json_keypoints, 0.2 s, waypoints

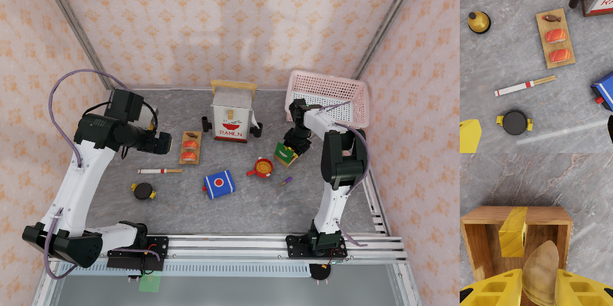R 363 -262 48, 0 0 -100, -69 -73 0, 23. L 259 237 286, 47 -10 -88, -21 -98 0, 93. Camera -165 -1 939, 50 -1 -86, 0 -100 1
{"right": {"points": [363.1, -262.8, 168.2, 378.1, -246.9, 48.3, 348.6, -278.1, 48.1]}, "left": {"points": [203.1, 248.8, 391.5, 247.3, 181.8, 285.9, 270.6, 292.3, 285.9]}}

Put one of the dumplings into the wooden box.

{"right": {"points": [363.7, -265.6, 167.3, 377.3, -251.7, 47.4, 350.7, -278.9, 47.3]}, "left": {"points": [203.3, 248.7, 391.5, 247.4, 181.8, 285.8, 270.6, 292.4, 285.8]}}
